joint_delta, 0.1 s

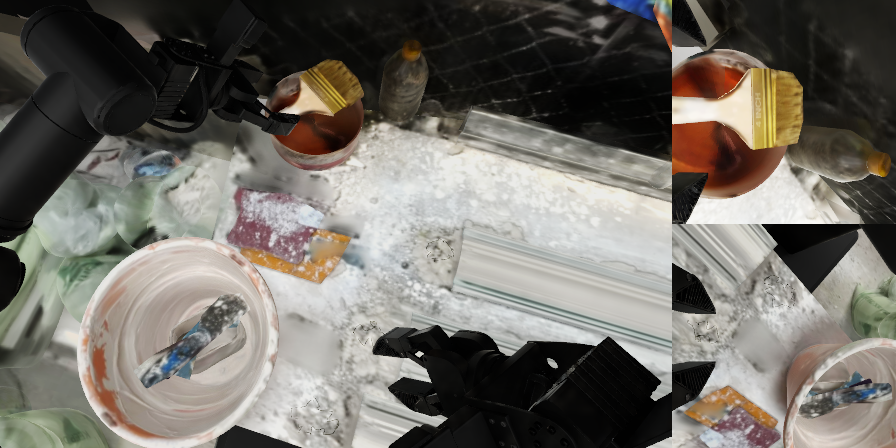R joints -94 -71 83 -160 -33 41 56, 222 -52 221, -5 45 -89, 73 62 27, 45. L joints -54 48 -40 -97 56 70 -11, 594 219 131, 52 -38 -77, -60 -80 -1, 104. Camera 208 12 766, 29 8 -95, 27 -96 0

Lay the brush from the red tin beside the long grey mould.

R500500500500500500500501 L511498500503498491507458
